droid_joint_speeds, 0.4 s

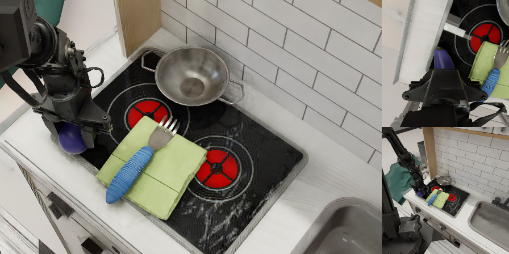R joints 39 22 36 1 31 17, 208 171 23, 0 0 -100, 37 -93 0, 36. Camera 23 -169 653, 38 32 -86, 64 -76 0

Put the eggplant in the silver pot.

[0.00, -0.43, -0.03, -0.01, 0.45, -0.01, 0.55]
